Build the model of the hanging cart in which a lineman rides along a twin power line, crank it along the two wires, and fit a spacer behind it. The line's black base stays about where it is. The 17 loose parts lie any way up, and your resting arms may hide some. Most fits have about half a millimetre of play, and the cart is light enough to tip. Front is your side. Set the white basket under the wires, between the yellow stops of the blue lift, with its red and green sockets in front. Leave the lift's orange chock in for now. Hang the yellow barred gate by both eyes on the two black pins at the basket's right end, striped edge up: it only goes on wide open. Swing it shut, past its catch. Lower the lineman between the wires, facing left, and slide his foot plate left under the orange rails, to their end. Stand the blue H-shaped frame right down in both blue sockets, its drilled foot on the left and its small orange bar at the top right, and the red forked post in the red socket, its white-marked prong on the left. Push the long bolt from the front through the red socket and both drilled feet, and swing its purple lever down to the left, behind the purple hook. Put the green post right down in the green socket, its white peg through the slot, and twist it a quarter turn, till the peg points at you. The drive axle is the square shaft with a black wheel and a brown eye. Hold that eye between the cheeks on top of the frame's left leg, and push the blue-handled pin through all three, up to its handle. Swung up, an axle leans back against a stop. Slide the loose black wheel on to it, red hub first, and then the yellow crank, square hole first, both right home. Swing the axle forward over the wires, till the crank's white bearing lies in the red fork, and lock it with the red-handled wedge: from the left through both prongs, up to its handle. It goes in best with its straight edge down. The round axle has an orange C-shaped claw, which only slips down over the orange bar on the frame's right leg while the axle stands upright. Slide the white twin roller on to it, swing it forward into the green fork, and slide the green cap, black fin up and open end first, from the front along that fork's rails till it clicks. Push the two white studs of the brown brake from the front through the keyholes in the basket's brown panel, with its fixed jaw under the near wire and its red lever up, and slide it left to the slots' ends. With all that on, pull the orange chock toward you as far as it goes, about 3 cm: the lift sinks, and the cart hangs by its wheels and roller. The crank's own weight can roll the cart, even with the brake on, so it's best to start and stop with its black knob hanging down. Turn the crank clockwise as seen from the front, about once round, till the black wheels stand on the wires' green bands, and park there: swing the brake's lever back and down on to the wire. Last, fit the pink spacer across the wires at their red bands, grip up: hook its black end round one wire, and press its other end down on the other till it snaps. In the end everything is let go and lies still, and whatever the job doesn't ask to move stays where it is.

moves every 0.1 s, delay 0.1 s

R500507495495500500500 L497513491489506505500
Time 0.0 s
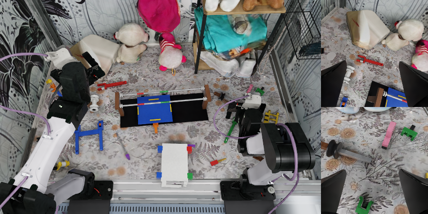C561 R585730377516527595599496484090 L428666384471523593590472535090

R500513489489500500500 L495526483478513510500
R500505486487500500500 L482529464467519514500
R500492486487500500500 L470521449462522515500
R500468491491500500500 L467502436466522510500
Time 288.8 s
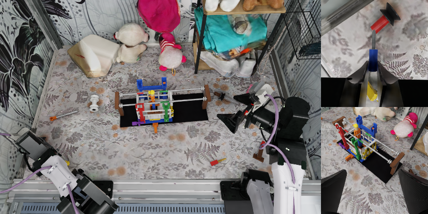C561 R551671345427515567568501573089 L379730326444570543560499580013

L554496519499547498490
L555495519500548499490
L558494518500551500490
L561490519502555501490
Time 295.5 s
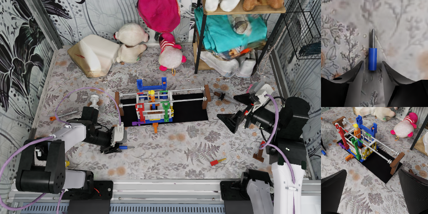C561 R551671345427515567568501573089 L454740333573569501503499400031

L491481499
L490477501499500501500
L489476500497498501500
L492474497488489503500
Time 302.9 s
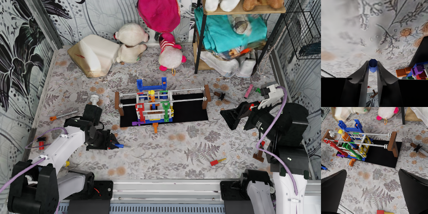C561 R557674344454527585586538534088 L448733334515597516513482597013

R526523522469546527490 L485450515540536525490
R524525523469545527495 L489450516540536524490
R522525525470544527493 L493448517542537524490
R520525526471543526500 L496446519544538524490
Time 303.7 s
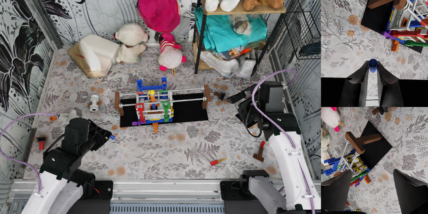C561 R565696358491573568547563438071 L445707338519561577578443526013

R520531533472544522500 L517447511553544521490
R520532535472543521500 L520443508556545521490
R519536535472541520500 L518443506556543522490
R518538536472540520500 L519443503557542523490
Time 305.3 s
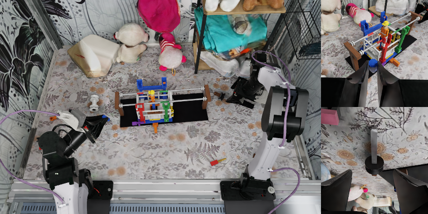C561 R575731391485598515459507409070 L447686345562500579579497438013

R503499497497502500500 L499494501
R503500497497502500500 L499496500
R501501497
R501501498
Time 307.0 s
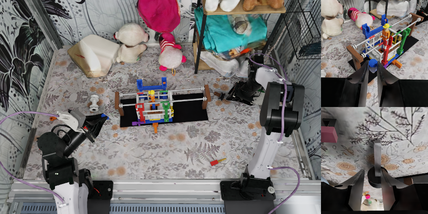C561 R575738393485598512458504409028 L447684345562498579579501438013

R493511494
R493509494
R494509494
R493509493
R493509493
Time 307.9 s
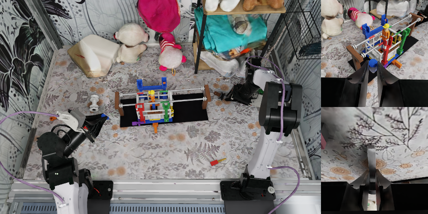C561 R574740391484598510459503409009 L447684345562498579579501438013

R500501500500500500491
R500500499500500500491
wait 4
R500496497498500500491 L492496509493491495490
R500491494 L484493518486481489490
R496474501501497498491 L482492528476472481490
R492458507505495497491 L483499535467466474490
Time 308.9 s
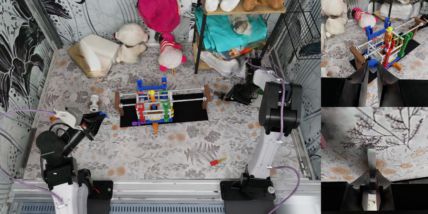C561 R574740391484598510459503409009 L446681346556499583583494444013

R484444516511491495491 L488509538460465470490
R480431529519488493491 L489515538457463469490
R478425533523486492491 L490519537457463469490
R477424531524486492491 L493520534458465469490
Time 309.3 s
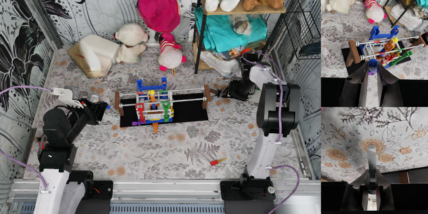C561 R568733394486598513466508406009 L447679356537521591586456475013

R477427526523486493491 L498521532459467469490
R477429522523486493491 L504521529459469469490
R476429519523486493491 L506522528459469469490
R475426518524486492491 L505525527459468470490
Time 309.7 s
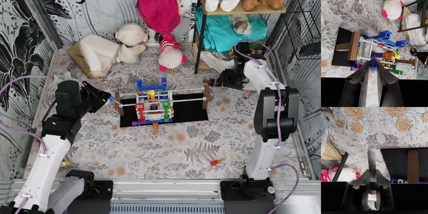C561 R558718400488595529481526405010 L447686369520555581566432531013

R474423517525486493491 L504525527459468471490
R473422516526486493491 L505528527458468471490
R474422513526486493491 L505532525459470472490
R474421511527486493491 L505534523460471473490
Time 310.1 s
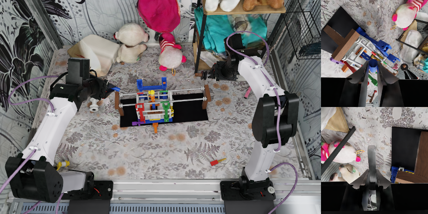C561 R549706401488591540494539408010 L449691380516576563537436567013

R473419509528485493491 L504534520465475477490
R472416508529485494491 L504533520470479480490
R471414506530485494491 L503532513477485485490
R471413505531485494491 L502530507481490489490
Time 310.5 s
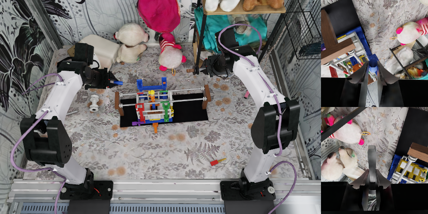C561 R538692401485584552512554417010 L449701391522589539503459591013

R471412501532485494491 L502524500487494493490
R471411499533484494491 L502517498491497496490
R469404495537483493491 L502510496494499497490
R467398492540482492491 L502507495496500498490
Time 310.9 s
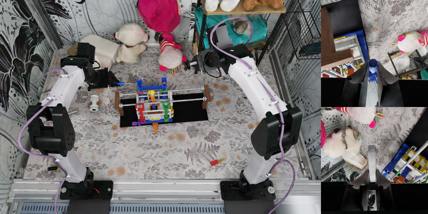C561 R528681398480576562527565429009 L449706392524591533497467594013

R464389487544481491491 L501507495496500499490
R463383483546481492491 L501507495496500499490
R464378479549482492491 L501507495496500499490
R466376476551484492491 L501508495496500500490
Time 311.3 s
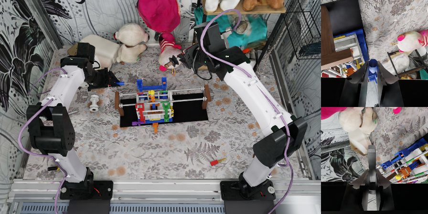C561 R514662392471559575547577457009 L449706392525591533496467594013

R469376473554487490491 L501507496496500500490
R472375471557489489491 L501506496
R473379470560494486491 L501504497
R473380469563498484491
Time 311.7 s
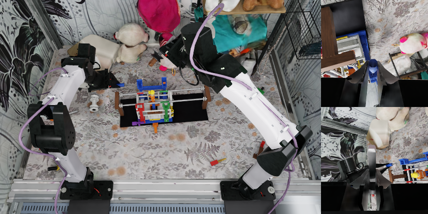C561 R499642382459533585562578500009 L449708391525592530496470595013

R469407478559505481491
R467434487554512479491
R471481506540519478491
R471522521528523477491
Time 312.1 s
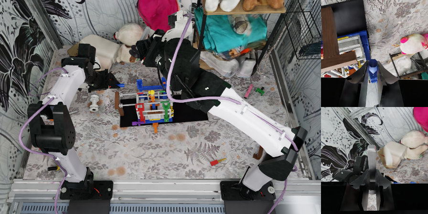C561 R483625372456498590575553539009 L449708391525592529495471596013

R479549530517524478491
R488557531512524481491
R500550528509523486491
R506542524509522491491
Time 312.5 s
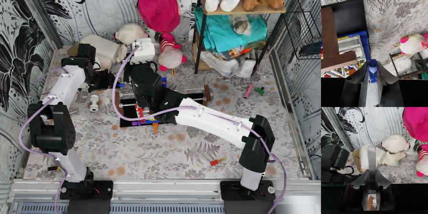C561 R471651380470498595593521530009 L449708391525592529495471596013

R510542523507519493491
R511547521505518493491
R512542518503514493491
R511535514502511494491
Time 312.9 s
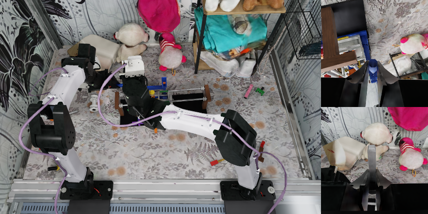C561 R472677387487501599599503513009 L449708391525592529495471596013

R510516510502508497491
R509500509504506501491
R508488508504505503491
R508484507504504504491
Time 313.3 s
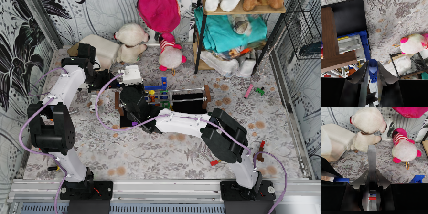C561 R473685387491503600599496509009 L449708391525592529495471596013

R507484507504504504491
R506484507504503504491
R506484507504503504491
R506485507504503504491
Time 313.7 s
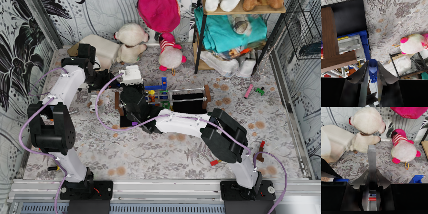C561 R473685388491502600600496509009 L449708391525592529495471596013

R506486506503503504491
R504489504502502503491
R501491501
R499493500
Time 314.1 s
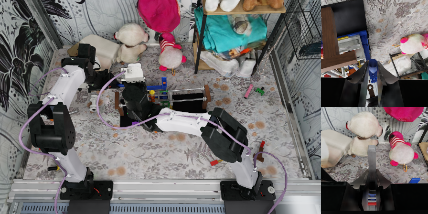C561 R475683389494500600600498506009 L449708391525592529495471596013

R498493499
R498493499
R498494499
R498494499
R498494499
R498495499
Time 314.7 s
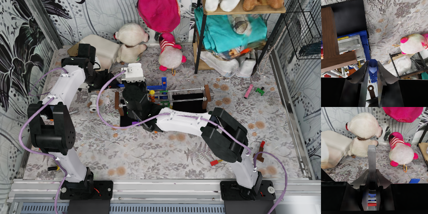C561 R475683389494500600600499506009 L449708391525592529495471596013

R499497499
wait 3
R499501500
hold
R499503503501499500491
R498504504
R499506507
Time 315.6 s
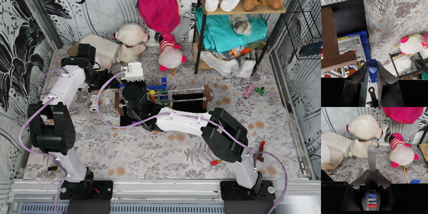C561 R474682390494499600600499506009 L449708391525592529495471596013

R499508508
R500510510
R499513511
R499514510
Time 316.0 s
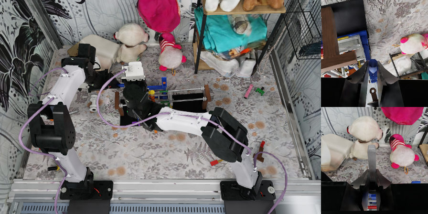C561 R475681390494498600600501506009 L449708391525592529495471596013

R498515509
R498514507
R498512506
R498511506
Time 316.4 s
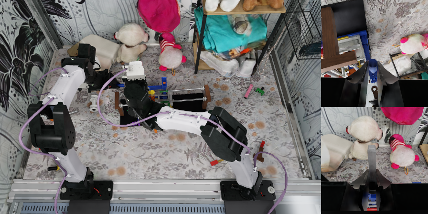C561 R475682391494498600600501506009 L449708391525592529495471596013

R498512506
R498512506
R499511505
R499507503
R499502501
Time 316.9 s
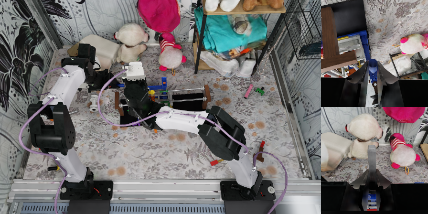C561 R475685393494499600600499506009 L449708391525592529495471596013

hold
hold
hold
hold
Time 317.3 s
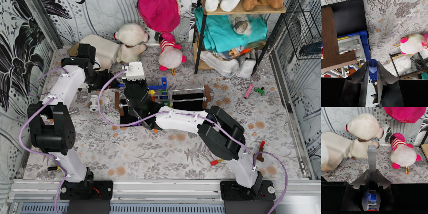C561 R474685393494498600600500506009 L449708391525592529495471596013

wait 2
R500501499
R499502498
R499503497
R499505497
R499506497
R499508497
R499509496
R499510496
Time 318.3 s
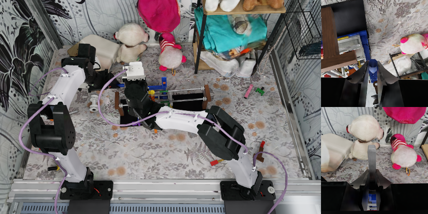C561 R474684393494497600600501506009 L449708391525592529495471596013

R499511496
R500511497
R500511497
R500511497
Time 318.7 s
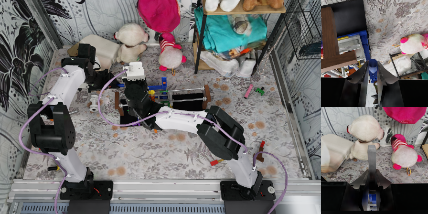C561 R474684393494497600600501506009 L449708391525592529495471596013

R500510496
R500510496
R501510497
R501509498
R501507498
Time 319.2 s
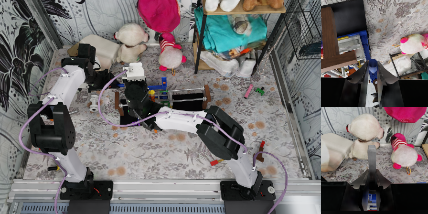C561 R474686393494498600600500506009 L449708391525592529495471596013

R500503498
hold
hold
hold
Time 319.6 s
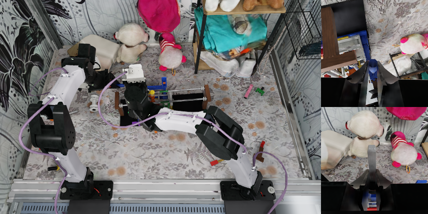C561 R474687392494498600600499506009 L449708391525592529495471596013

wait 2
R500499501501499500491
R500500502501497500491
R499501502500495500491
R498501502500493500491
R497499501500491501491
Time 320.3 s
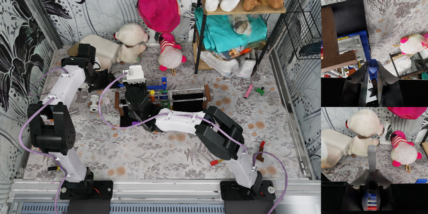C561 R474689392492499600600498508009 L449708391525592529495471596013

R498497501500490502491
R498492502501490503491
R499491501500490503491
R499492500500490502491
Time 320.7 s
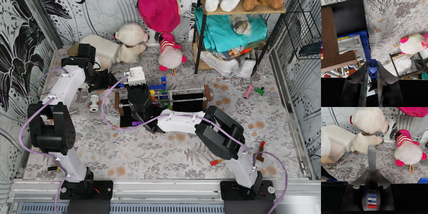C561 R473691392486499599599498514009 L449708391525592529495471596013

R500493500499490502491
R500494500499490502491
R501495500499491502491
R502495500499493501491
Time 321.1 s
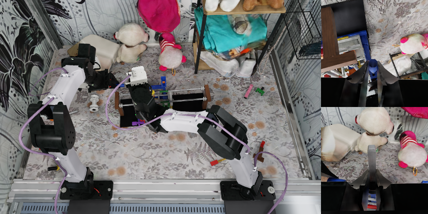C561 R473691392479499598598498521009 L449708391525592529495471596013

R503496500498494501491
R502496500498496501491
R502496500498496501491
R503496500498497501491
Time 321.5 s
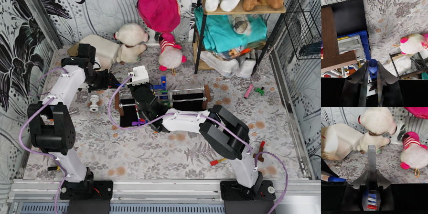C561 R473691392476499597597498524009 L449708391525592529495471596013

R503496500498497501491
R502496500
R501496500
R500496500
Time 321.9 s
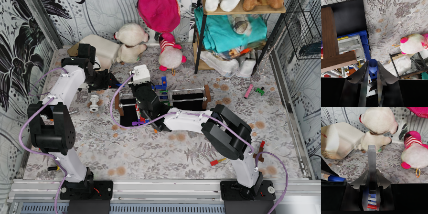C561 R474691393473501596596499527009 L449708391525592529495471596013

R500496500
R501496500
R501496501
R501496501
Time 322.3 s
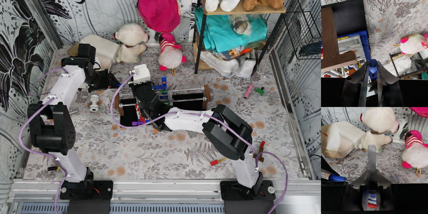C561 R474691393473501596596499527009 L449708391525592529495471596013

R501497501
R501496501
R501497501
R501497501
R500497500
R500496500
R500496501
R500495501
R500495501
R500495501
R500495501
R500495501
R500495501
R500495501
R500495501
R500495501
R500495501
R500495501
R500496501
R500496501
R500497501
R499497501
R499498501
R499498500
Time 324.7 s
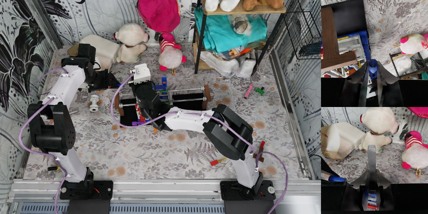C561 R474690393473501596596499527009 L449708391525592529495471596013

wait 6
L502500500
L504500500
L507499500
L509499501501500500490
L512499500
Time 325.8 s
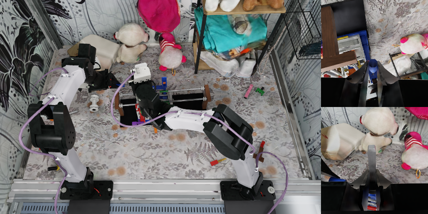C561 R474690393473501596596500527009 L450708391525592529495471596013

L512498501
L509498501
L506497501
L503497501
